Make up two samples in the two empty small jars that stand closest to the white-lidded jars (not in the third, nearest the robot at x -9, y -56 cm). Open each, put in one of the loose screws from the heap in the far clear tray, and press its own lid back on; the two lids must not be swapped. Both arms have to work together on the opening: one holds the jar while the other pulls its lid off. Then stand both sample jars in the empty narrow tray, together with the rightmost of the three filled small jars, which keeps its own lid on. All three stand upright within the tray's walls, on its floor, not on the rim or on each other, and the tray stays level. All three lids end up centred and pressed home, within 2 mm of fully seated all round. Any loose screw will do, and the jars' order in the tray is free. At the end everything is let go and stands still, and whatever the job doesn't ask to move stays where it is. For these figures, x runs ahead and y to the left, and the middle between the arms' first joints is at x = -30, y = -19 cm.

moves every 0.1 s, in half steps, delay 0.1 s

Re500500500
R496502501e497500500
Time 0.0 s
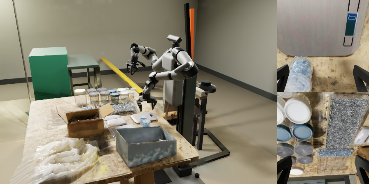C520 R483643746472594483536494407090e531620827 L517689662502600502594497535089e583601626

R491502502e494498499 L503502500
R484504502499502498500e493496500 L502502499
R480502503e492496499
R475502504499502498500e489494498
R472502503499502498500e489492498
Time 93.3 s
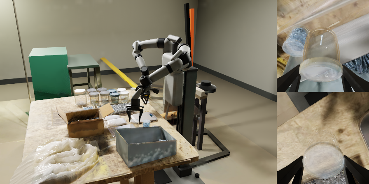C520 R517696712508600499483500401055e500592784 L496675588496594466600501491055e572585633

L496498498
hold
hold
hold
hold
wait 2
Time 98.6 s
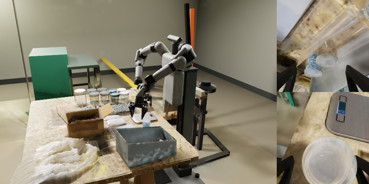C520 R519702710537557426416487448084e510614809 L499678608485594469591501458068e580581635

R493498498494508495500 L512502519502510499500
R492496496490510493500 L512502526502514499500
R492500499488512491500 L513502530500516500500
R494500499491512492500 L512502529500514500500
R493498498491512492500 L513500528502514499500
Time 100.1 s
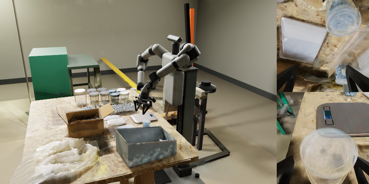C520 R519704710527534410404499471084e513624811 L504678628474594478567501425068e586577637

R492496496494504499500 L513502528500514500500e514502499
R492494496 L512500526500514500500
R492494496 L513504530502516499500
R494494495 L514506532500516497500
R494494495 L511502524500514497500
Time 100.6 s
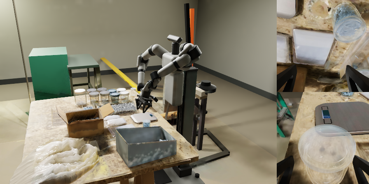C520 R518704711526532409404500473084e513625811 L506678635471594481556501417068e588577637

R494494495 L511500527502514499500
R494494495 L512502529500516500500
R494494495 L514504535502518499500
R495496496 L513504530502516499500
L511502524500512500500
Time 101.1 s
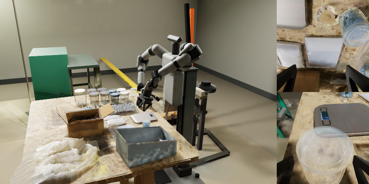C520 R518703710526532409404500473084e513625811 L507678642468594486543501410068e589576637

L512502526502514499500
L513502528502516499500
L513502530499516498500
L514502532500516497500
L511502527502514499500
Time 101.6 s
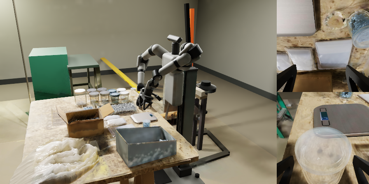C520 R517703710525531408404499473084e513625811 L508678648467594489532500405068e590575638

L511502527500514500500
L514504532502516499500
L513504533502518499500
L511502532499518498500
L510502530500514497500
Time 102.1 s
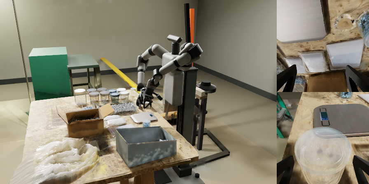C520 R517703710525531408404499473084e513625811 L510678655465594494517500402068e590575638

L510502530502514499500
L511502532502516499500
L514504535502518499500
L513502533502518499500
L512504529500514497500
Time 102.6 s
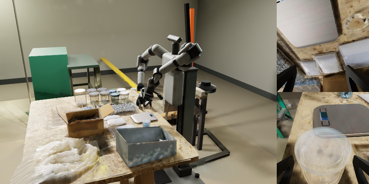C520 R517703710525531408404499473084e513625811 L512677662465594499503501400068e589574639

L513502530499514498500
L513502533500516500500
L514502535502516499500
L511504532500516497500
L514504532500516497500
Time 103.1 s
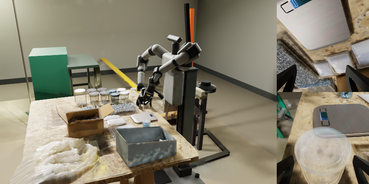C520 R517703710525531408404499473084e513625811 L513677668465594503492500400068e588574639

L514504532502516499500e499506496
L514502532502516499500e499506496
L513502533502514499500
L511502532502516499500
L511502534502516499500
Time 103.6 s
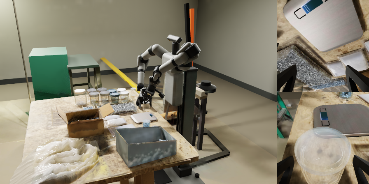C520 R517703710525531408404499473084e513625811 L515677675466594507478500402068e587574639

L510502523500510497500
L511502524500510497500
L511502527500512500500
L512502536502516499500
L512502536502516499500
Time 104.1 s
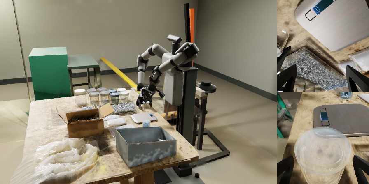C520 R517703710525531408404499473084e513625811 L517677682467594511466500406068e584574639

L513502533502516499500
L511502527502512499500
L509502526502510499500
L512504529499514498500
L513506533500516497500
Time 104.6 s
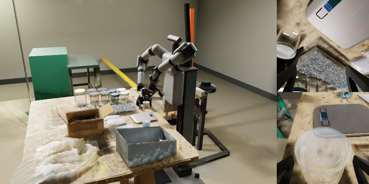C520 R517703710525531408404499473084e513625811 L518677688469594515456500410068e581574639

L511506534502516499500
L509504536502516499500
L509502526502510499500
L507506525502510499500
L506510528502512499500
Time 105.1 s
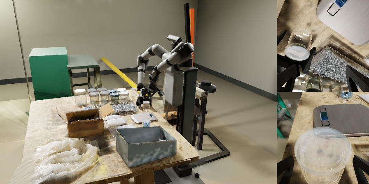C520 R517703710525531408404499473084e513625811 L519678694471594518446500416068e577574640

L505512534502516499500
L506510531502516499500e468498511
L504508525500512500500e473496511
L503510520500512500507
L498512514500510500507
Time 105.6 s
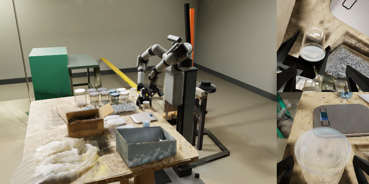C520 R517703710525531408404499473084e513625811 L521680702474594523435501424069e570575642

L496514515500508500500
L499514516500508500500
L497512512500508500500
L497510510500506500500
L497508510502506499500
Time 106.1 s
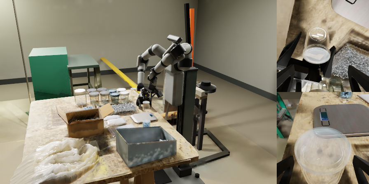C520 R517703710525531408404499473084e513625811 L520683705476594524429500429074e565576643

L499508508
L498508507500504500500
L498508507501504502500
L496508508501504502500
L498508507500504500500
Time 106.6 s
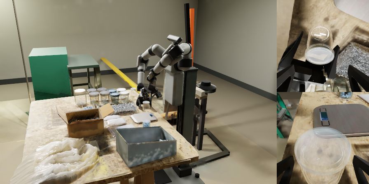C520 R517703710525531408404499473084e513625811 L520684707477594525426500433074e562577643

L499508508500504500500
L498506507500504500500
L498508507502504499500
L496508508502506499500
L499508508
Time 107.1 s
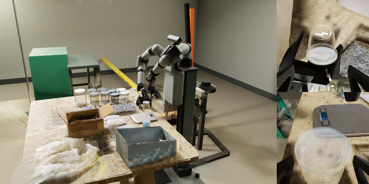C520 R517703710525531408404499473084e513625811 L520686709479594526423500436074e559579644

L499506508500504500500
L499506506
L497504500
hold
L498502497
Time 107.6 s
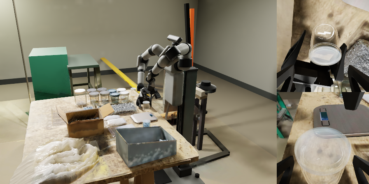C520 R517703710525531408404499473084e513625811 L520687711480594527421501439074e557580644

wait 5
R502500499 L494514499
L493524500
R502500496 L491530504
R502500496 L494522505
L494522505
L495526506
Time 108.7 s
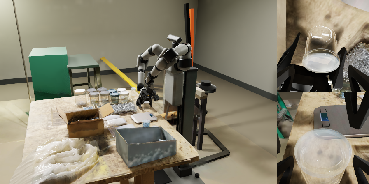C520 R518703710526531408404499473084e513625811 L517691711480594527421501438074e554583645

L494530509
L499520506
L501508502
hold
R500500500500500500461 L502502499500500500470
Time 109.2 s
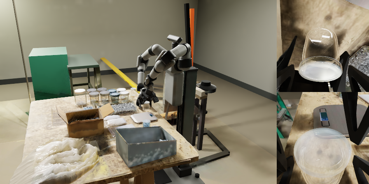C520 R517703710525531408404499473084e513625810 L516695713479594528421501438074e550587645

R500500500500500500461 L502502499500500500470
R500500500500500500475 L500502500500500500482
R500500500500500500491 L500502500500500500491
R500500500500500500491 L500502500500500500491
R500500500500500500491 L500502500500500500491
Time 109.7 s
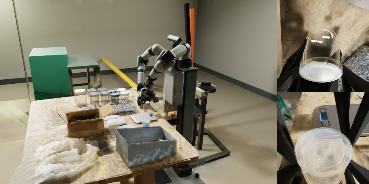C520 R517703710525531408404499473055e513625810 L516695713479594528421501438055e551587645

L500494500
L500486500
L503478500
L502474499
L504470495
R499506506 L504464495
L506466491500498500490
L507468492
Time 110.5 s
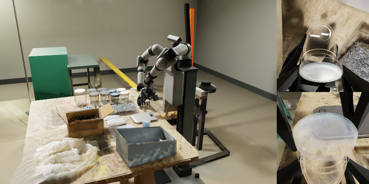C520 R517703709525531408404499473055e513625810 L516690710479594527422500438055e554583645

L506476495
L506484488502498499490
L511490482502496496490
L512492476
L514494472500496500490
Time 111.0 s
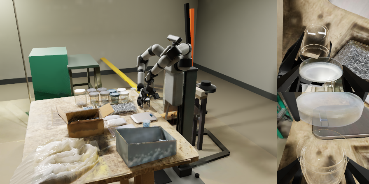C520 R517703709525531408404499473055e513625810 L516686707478594527423500436055e559579643

L514494472
L512492476502496499490
L509490476
L509492486
R500500500500500500527 L509494486502496499490
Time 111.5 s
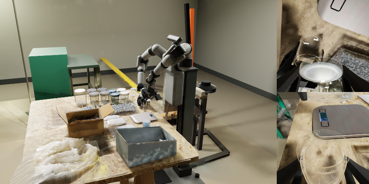C520 R517703709525531408404499473055e513625810 L518685699477594525425500433055e566577642

R500500500500500500527 L510494483
R500500500500500500519 L513494475502496499490
L511494474
L509494476502496499490e535504486
L509492476502494499490e535506486
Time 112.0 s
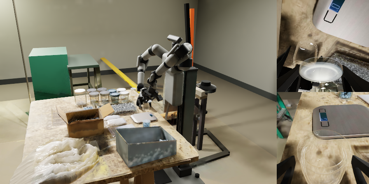C520 R517703709525531408404499473080e513625810 L520685692477594524427500431055e571576641

L512494476
L513496488
R498494507 L511496484502498499490
R495488514 L510496480502496499490
R495484516 L511494474
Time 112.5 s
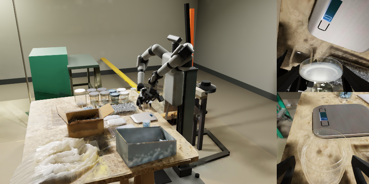C520 R517703710525531408404499474080e513625811 L522684687476594524430500429055e577576639

R492480516 L508494474501496502490
R494480515 L507494472501494502490e536506491
R492482516 L507494470e534508492
R492482516 L512496473502494499490
R494486509 L509496486
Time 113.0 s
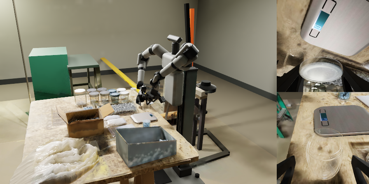C520 R516700715525532408404499474080e514620813 L523683679474594523432499426055e585576638

R493482510 L509498488
R491476512500500500500 L508496487
R486474518 L508498481500496497490
R486476518501502502500 L504496479
R488476517503502500500 L505496481
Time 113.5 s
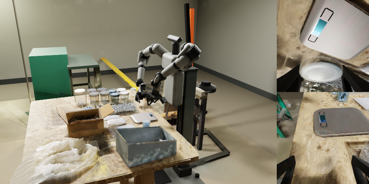C520 R514696718524532408403499474080e516615815 L524683676474594523434500425055e588576638

R488474517 L507496480502496499490
R483474518502500503500 L505494481
R488480514 L505494484
R486478508504500502500 L501496492
R483476508504502502500
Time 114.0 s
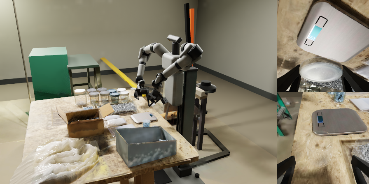C520 R512691722523534409403499475080e518609817 L526683672475594523435501424055e591576638

R478474507505502504500 Le509506496
R479478509507502502500 Le509506496
R479476506507502502500 L505498504
R479476506506502505500 L506500508
R479474506506502505500 L506498508
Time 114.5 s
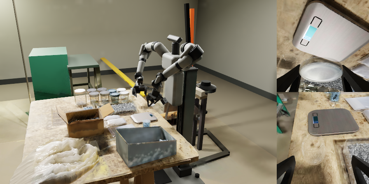C520 R508685724521539410403499476080e521602819 L524682670473594521436499423055e592577638

R482478506506502501500 L505498506
R480484503506502501500 L505498506
R474488499505502504500 L505498506
R469486496506502505500 L505498506
R466486495506502505500 L503498508
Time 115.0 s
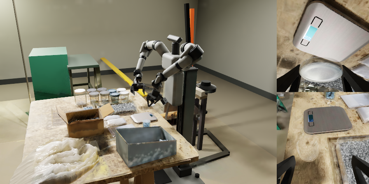C520 R503682725518544412402498479080e524597819 L524682670473594521436499423055e592577638

R468484494506502505500 L503498508
R471486495508502504500 L504498505
R470484493505500504500 L504498505
R472486493504500505500 L504498505
R474492492505500504500 L504498505
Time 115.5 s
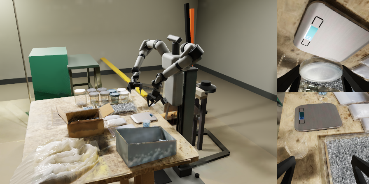C520 R496679724515550415402496480080e524595819 L525682670473594522436500423055e592577638

R472496489507502502500 L504498505
R469494486 L502498503
R468496487505500504500
R469498489507500502500
R469494486505502504500
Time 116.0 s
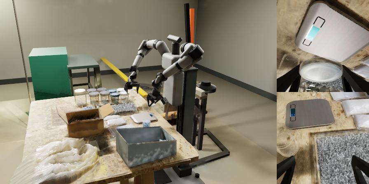C520 R490679723513554417402496482080e522595818 L525682671474594522436500423055e592577638

R469496486505502504500
R473498488
R470496487504500505500
R470498487505502504500
R469496486505502504500
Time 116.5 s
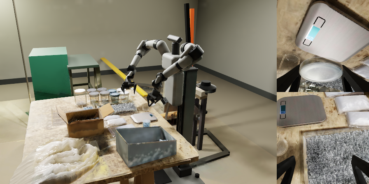C520 R483679721510558419402494483080e519595816 L525682671474594522436500423055e592577638

R468496484505502504500
R466496485505500504500
R468496484505500504500
R469496486505502504500
R475496487
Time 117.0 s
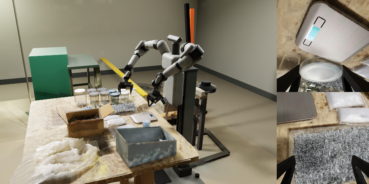C520 R475679719507563423401493485080e516596814 L525682671474594522436500423055e592577638

R473496488505500504500
R470496487505500504500
R470494483505500504500
R468496484505502504500
R471496485505502504500
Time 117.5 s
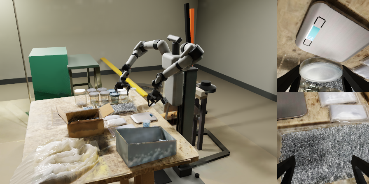C520 R468680717504567426401491486080e512598811 L525682671474594522436500423055e592577638

R471496485505500504500
R470494483505500504500
R474494485
R474496485504500502500e488512491
R472498486505502504500
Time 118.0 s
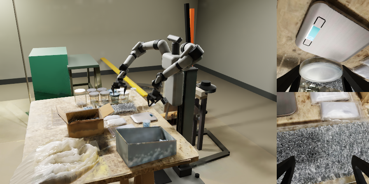C520 R462680715502570429401490487080e509599808 L525682671474594522436500424055e592577638

R474500485505502504500
R478506487506502501500
R472502489507500502500
R471496485505500504500
R471498485505500504500
